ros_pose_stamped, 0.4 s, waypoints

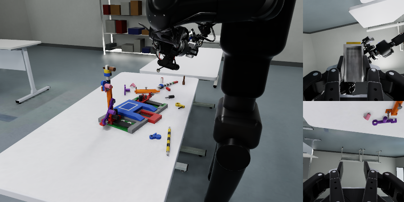R 460 -350 235, 86 23 -46, -28 96 -5, 44. L 246 -105 275, -12 -95 -29, 97 -18 17, 34. Camera 28 912 470, 34 -85 -40, -93 -37 0
right_pose: {position: {x: 0.4598, y: -0.3498, z: 0.2347}, orientation: {x: -0.133, y: 0.844, z: 0.052, w: 0.516}}
right_gripper: {position: 0.0438}
left_pose: {position: {x: 0.2461, y: -0.1052, z: 0.2753}, orientation: {x: 0.649, y: 0.474, z: -0.409, w: 0.431}}
left_gripper: {position: 0.0338}

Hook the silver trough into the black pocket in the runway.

right_pose: {position: {x: 0.4597, y: -0.3494, z: 0.2349}, orientation: {x: -0.133, y: 0.844, z: 0.053, w: 0.516}}
right_gripper: {position: 0.0454}
left_pose: {position: {x: 0.2193, y: -0.0791, z: 0.2211}, orientation: {x: 0.801, y: 0.362, z: -0.318, w: 0.354}}
left_gripper: {position: 0.0000}
